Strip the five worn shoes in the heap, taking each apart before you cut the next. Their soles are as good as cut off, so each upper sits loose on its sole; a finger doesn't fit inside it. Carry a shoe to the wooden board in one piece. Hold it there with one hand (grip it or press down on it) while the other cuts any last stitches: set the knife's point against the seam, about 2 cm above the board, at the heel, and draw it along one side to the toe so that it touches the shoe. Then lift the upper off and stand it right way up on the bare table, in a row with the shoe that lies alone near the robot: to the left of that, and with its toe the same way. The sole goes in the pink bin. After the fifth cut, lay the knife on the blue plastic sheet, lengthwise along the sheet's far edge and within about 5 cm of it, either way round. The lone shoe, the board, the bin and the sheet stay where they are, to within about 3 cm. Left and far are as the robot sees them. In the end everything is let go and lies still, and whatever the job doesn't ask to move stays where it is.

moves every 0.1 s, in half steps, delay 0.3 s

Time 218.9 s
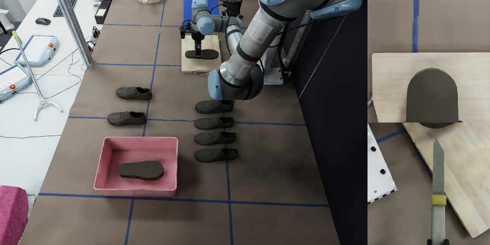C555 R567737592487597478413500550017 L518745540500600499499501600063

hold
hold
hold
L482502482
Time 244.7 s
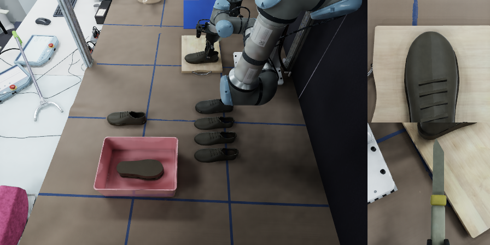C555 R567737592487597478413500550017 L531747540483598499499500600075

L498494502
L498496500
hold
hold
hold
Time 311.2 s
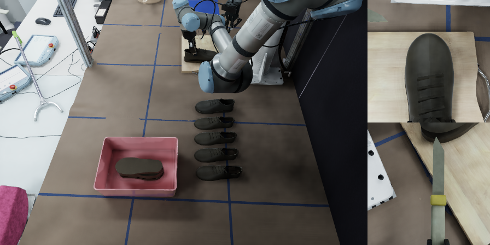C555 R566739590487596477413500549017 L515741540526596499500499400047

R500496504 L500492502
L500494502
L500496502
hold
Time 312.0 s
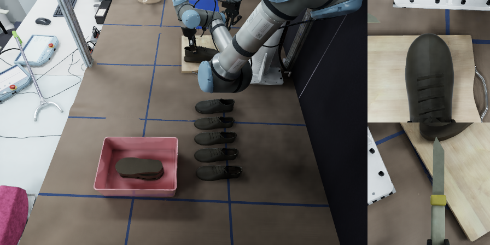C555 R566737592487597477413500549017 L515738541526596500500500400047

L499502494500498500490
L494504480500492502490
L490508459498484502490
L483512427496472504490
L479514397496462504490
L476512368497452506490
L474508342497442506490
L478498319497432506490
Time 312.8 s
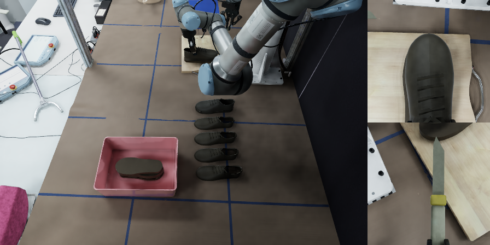C555 R566737592487597477413500549017 L514739535525597501508499400047

L482486299497426506490
L489472286497418506490
L498456275499414506490
L510440272499410506490
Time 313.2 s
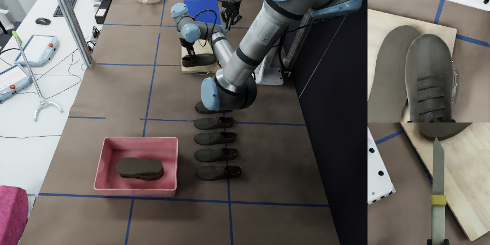C555 R566737592487597477413500549017 L511739516521597506532499405047

L522422273500408504490
L532406278502408502490
L543390289504408502490
L553378304504410500490
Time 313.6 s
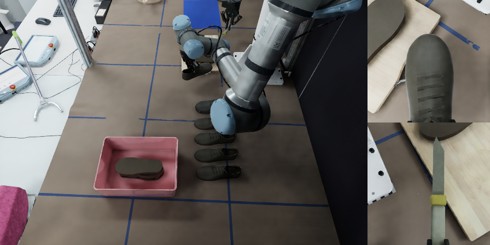C555 R566737592487597477413500549017 L511734490516598512563499423047

L562370322506412499490
L566366341506416497490
L568366361508422497490
L568372381508430497490
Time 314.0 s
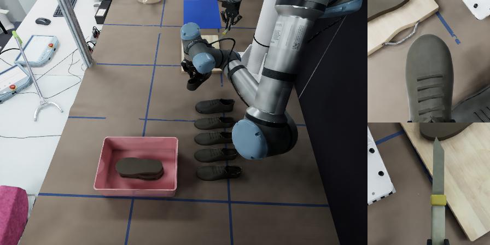C555 R566737592487596477413500549017 L515721465509598518588501452047

L563380402508438497490
L557394423506448497490
L547414442506458497490
L534436459504468498490
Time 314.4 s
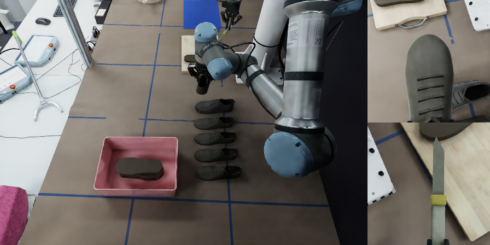C555 R566737592487597477413500549017 L523705449503597523598501482047

L522460474502480498490
L513478485502488498490
L507488491500494498490
L504496496
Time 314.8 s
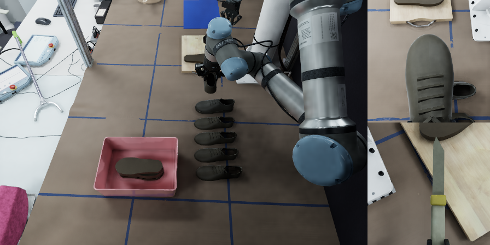C555 R566737592487597477413500549017 L528695442500597526600500498047

L504498496
L502500496
hold
hold
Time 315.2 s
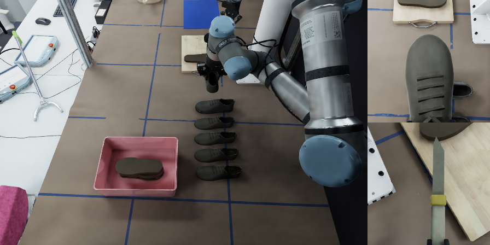C555 R566737592487597477413500549017 L529694441500597526600500500047

L500504498
L499512492500494500490
L497526484498488498490
L495546472496478498490
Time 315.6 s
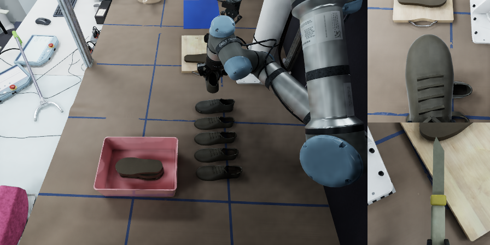C555 R566737592487597477413500549017 L529694441500597526600499501047

L494566458494470497490
L493584442494460497490
L496598428492452497490
L498610412491444495490
L503620395490438497490
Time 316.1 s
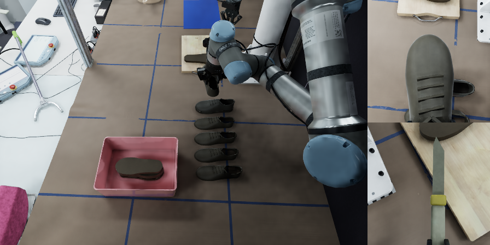C555 R566737592487597477413500549017 L529699437499597524599498511047

L507624379490432497490
L514626362490428497490
L518626348492424499490
L525620333492420501490
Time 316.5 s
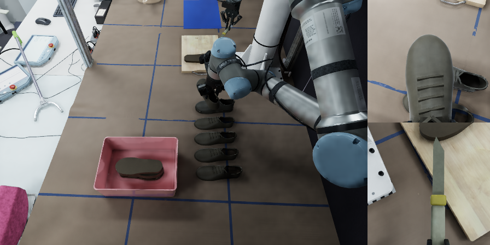C555 R566737592487597477413500549017 L529712426495598519594498534047

L530612321494418503490
L535600310494418505490
L539586304496418504490
L542570299499420506490
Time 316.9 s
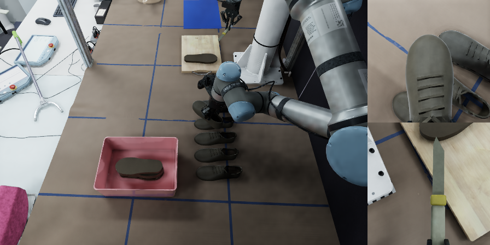C555 R566737592487597477413500549017 L531727408491599513578499562047

L542552297499422508490
L542536299501424508490
L539520304503428510490
L535506312503432510490
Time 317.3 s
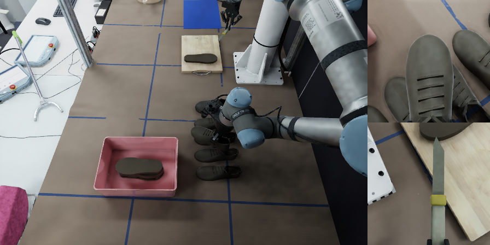C555 R566737592487597477413500549017 L536737385485599508552501585047

L532494324505438510490
L528486341505444510490
L523480359505452510490
L517478382505460508490
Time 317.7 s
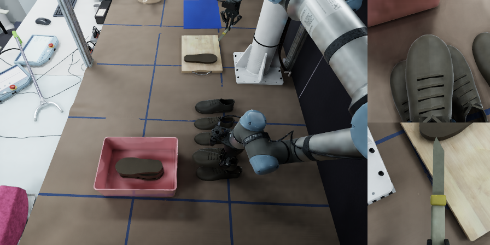C555 R566737592487597477413500549017 L540740362480598503525502597047

L513480404503468508490
L510484431503478506490
L506488455502486504490
L504494474500492502490
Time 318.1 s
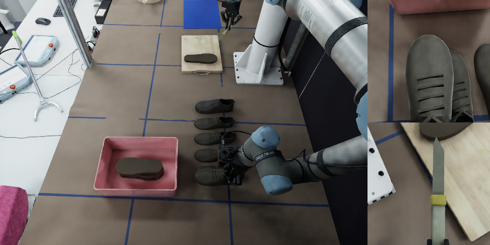C555 R566737592487597477413500549017 L543737346476597501505500600047

L501496486
L499500492
L500500496
hold
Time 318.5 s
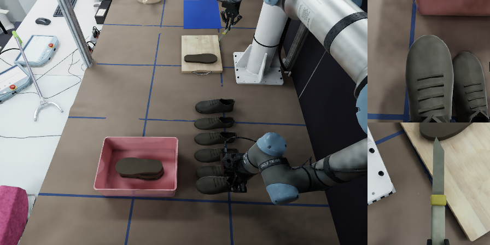C555 R566737592487597477413500549017 L544736341474597500499500600047

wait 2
L500512498
L500524500
L500536500
L499542506
